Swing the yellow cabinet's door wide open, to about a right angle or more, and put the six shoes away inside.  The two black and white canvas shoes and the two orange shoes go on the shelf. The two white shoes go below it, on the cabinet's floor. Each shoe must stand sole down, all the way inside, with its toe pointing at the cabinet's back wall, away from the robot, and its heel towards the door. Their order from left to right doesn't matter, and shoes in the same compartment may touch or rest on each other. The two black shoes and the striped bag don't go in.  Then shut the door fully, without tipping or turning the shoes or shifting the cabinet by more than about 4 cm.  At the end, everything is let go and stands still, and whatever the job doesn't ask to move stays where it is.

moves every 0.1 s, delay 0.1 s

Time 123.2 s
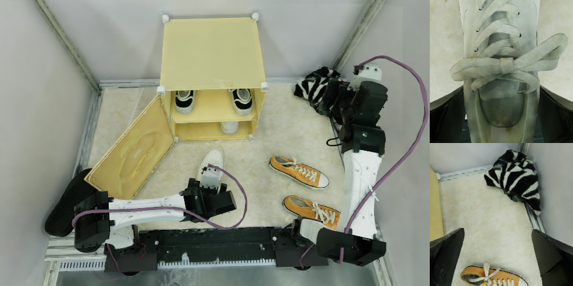C562 R598656372523536591597502475086 L492728317506574567599504486075

L481477527513488495490
L484478524512490495490
L486478522512491495490
L487478521512492496490
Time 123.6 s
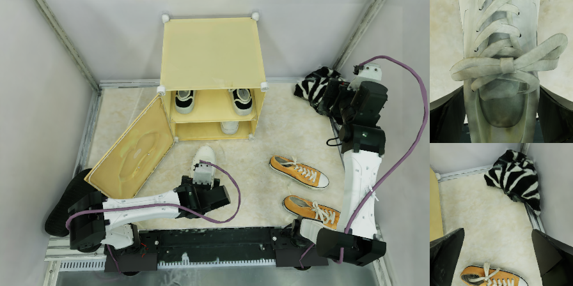C562 R598656372523536591597502475086 L487728320502574568600504493075

L488478520512492496490
L488478520513492496490
L487479520513492496490
L488479520512492496490
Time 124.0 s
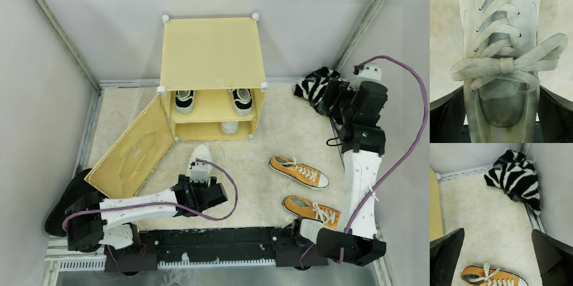C562 R598656372523536591597502475086 L485728321500573568600504496075

L491478519512493496490
L495478518512494496490
L496478516512495496490
L496478516512495496490
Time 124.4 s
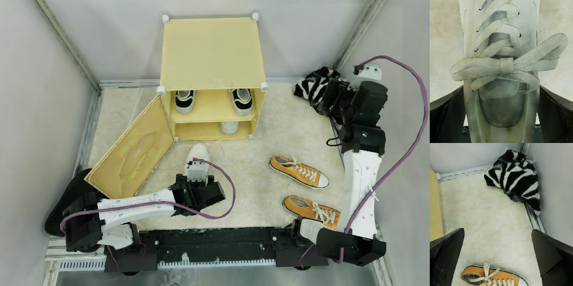C562 R598656372523536591597502475086 L483728322498573568600504499075

L497478516512495496490
L497479516512495496490
L497479516512495496490
L497479516512495496490
L497479516512495496490
L497479516512495496490
L497480515511495497490
L497484513510496498490
L498489510507497500490
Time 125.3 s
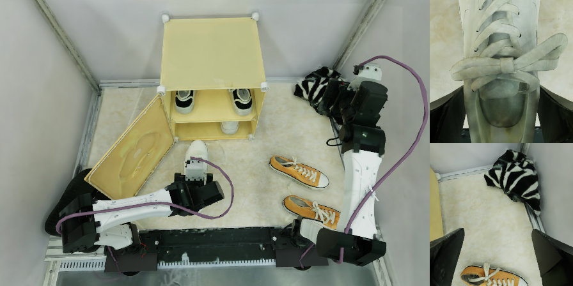C562 R598656372523536591597502475086 L482725324499570572600501501075

L499493508505498500490
L499494507505498500490
L499494507505498500490
L499494507505498500490
L499494507505498500490
L499494507504498500490
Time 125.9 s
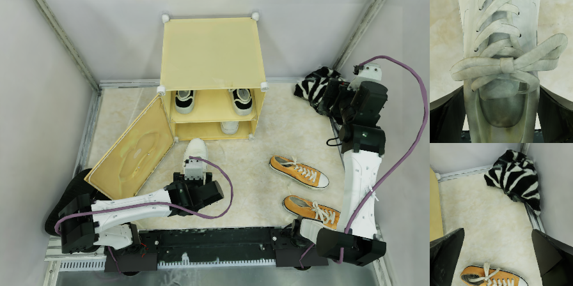C562 R598656372523536591597502475086 L482724325498568573600500502075

L500494506504499500490
L500496504
L501496503
L501497502
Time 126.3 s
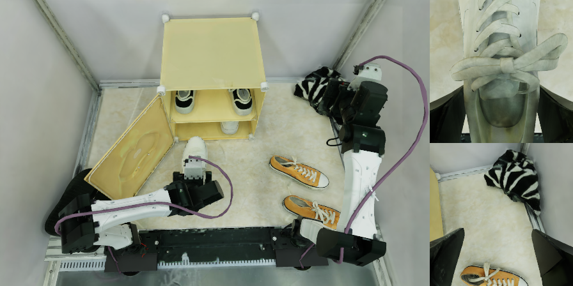C562 R598656372523536591597502475086 L482723326498567575600501503075

L501497502
L500497502
L500497502
L500497502
L500497502
L500498502
L500498502
L501498501
hold
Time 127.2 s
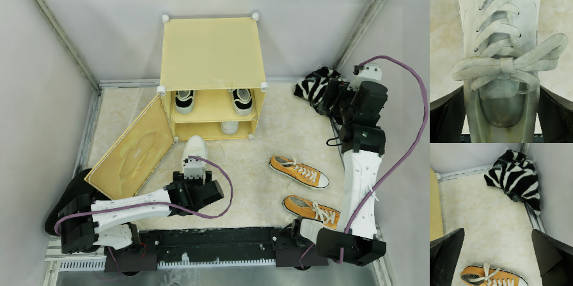C562 R598656372523536591597502475086 L482723326498566575600500503075

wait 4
L502502511499501500490
L504506522497502499490
L506510535495503498490
L510516540492505498490
L516521536490508498490
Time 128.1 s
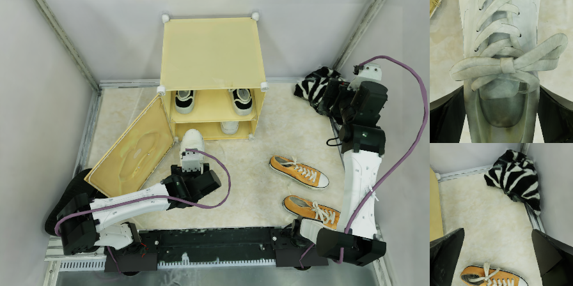C562 R598656372523536591597502475086 L480722333495564576600499507075

L521521535490510497490
L525515537491511495490
L528507537494511492490
L529500542496510491490
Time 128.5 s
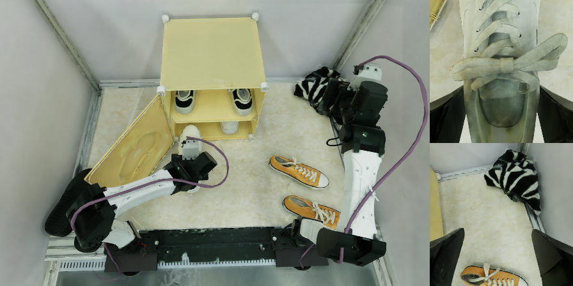C562 R598656372523536591597502475086 L477730346492571570600504507075

L528498544498510491490
L527498540498509492490
L525499543499508492490
L525499544500508492490
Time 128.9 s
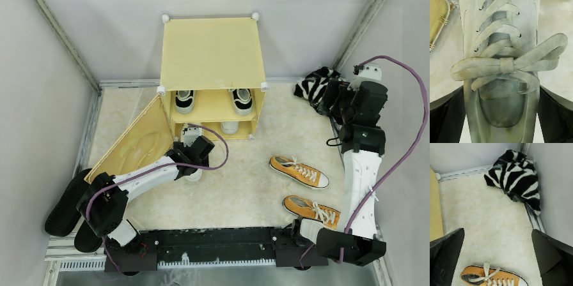C562 R598656372523536591597502475086 L478731357494572569600503506075

L525498541500508492490
L523502536499507492490
L522506530497507493490
L521511522495507493490
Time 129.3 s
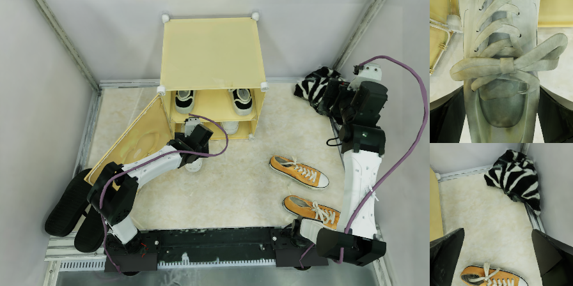C562 R598656372523536591597502475086 L478733367493572569600504506075

L519514517494506493490
L519509511495506493490
L520504508497506492490
L519505506497506492514
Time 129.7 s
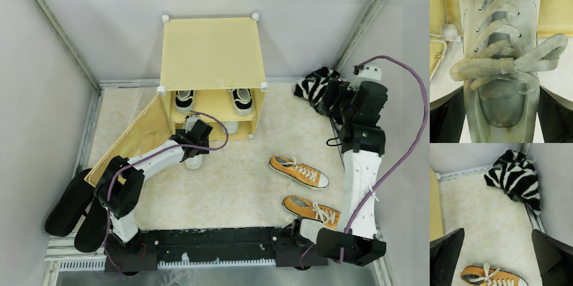C562 R598656372523536591597502475086 L478736372492574566600505506075

L519505505497506492512
L517503497501505493511
L514502486503505495500
L510504475508504497500
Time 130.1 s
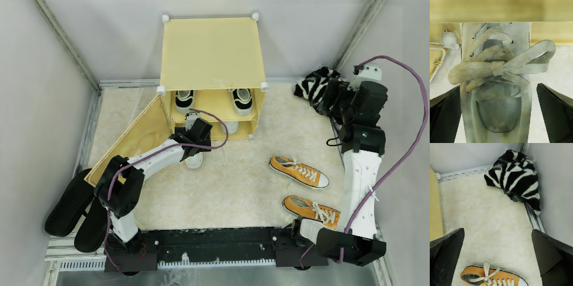C562 R598656372523536591597502475086 L479734375493572569600502507085

L508504467513504498500
L511505471518505497500
L512506479522504496500
L512509487524504495500
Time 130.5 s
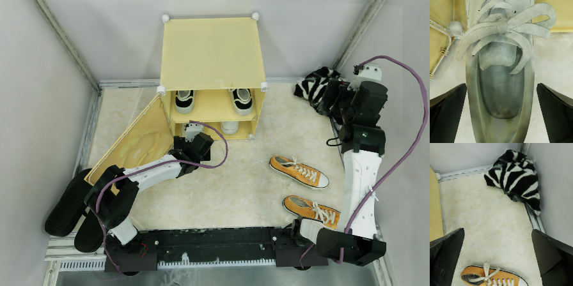C562 R598656372523536591597502475086 L478734367492560580600504506085

L511509490525504496500
L512506491525505496500
L514502493524505496500
L514502495519505496500
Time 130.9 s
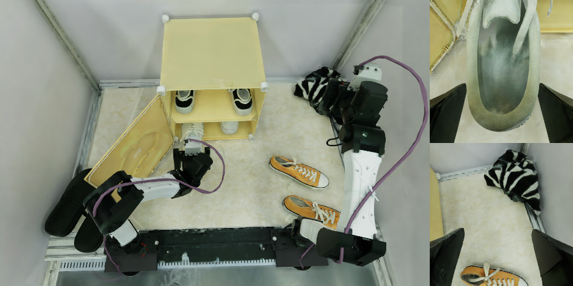C562 R598656372523536591597502475086 L478736364492537592600502508085

L513507495517506498500
L511510493516506500500
L510511491513507501500
L511510491511508501500
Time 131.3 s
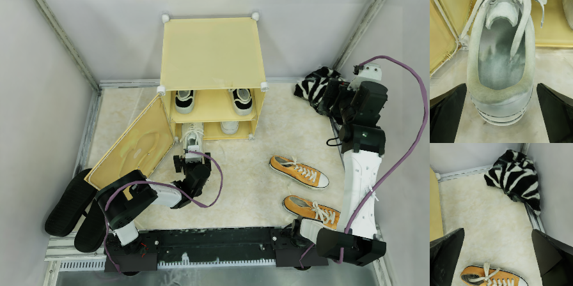C562 R598656372523536591597502475086 L478735363490518598599499510085

L512506493509508500500
L512505494506509500500
L512508494502509502500
L511510494499510503500
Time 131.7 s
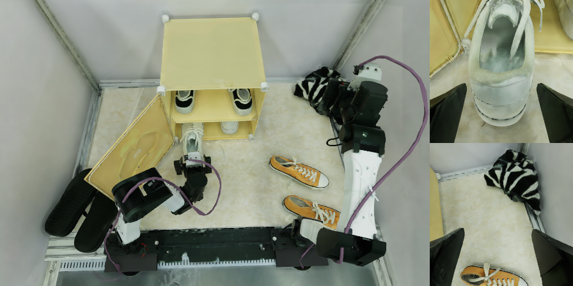C562 R598656372523536591597502475086 L478734363488507599599496512085

L511513494498510504500
L512516493496511505500
L512518493496511506500
L512520493495512506500
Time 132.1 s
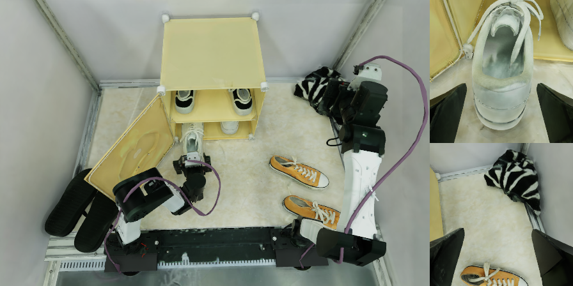C562 R598656372523536591597502475086 L478732363487504599599493513085

L512520493495512506500
L512521493495512506500
L512521493494512507500
L512521493494512507500
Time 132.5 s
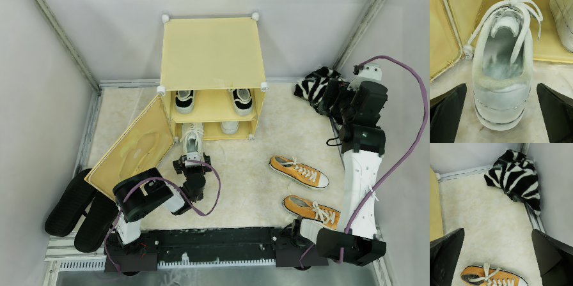C562 R598656372523536591597502475086 L478731363487503599599493513085

L512522492494512507500
L512522492494512507500
L512521492494512507500
L512521493494512507500
L512522492494512507500
L512521493494512507500
L500500500500500500500
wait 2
L509502500499506500500
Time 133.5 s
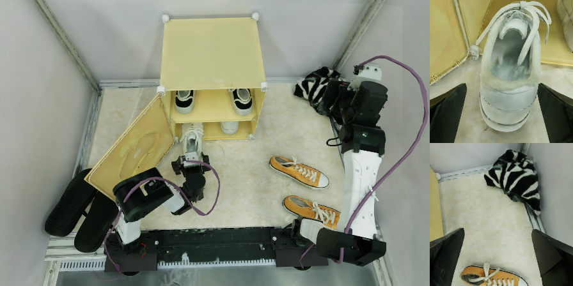C562 R598656372523536591597502475086 L476731363482502598598493518085

L511503500499507500500
L511503500499507500500
L511503500499507500500
L511507498498509501500
L511511496497511502500
L511516494496514504500
L510523491494517506500
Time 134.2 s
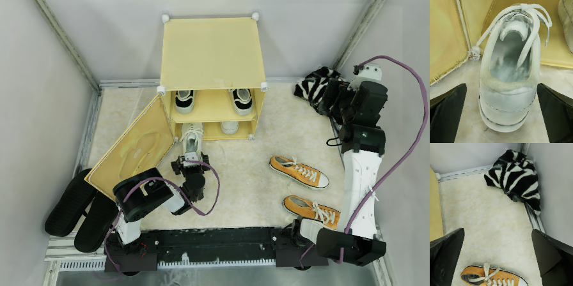C562 R598656372523536591597502475086 L476730363482502598598492518085

L510526490493519507500
L511526490493519508500
L513522492494516507500
L513519494495514506500
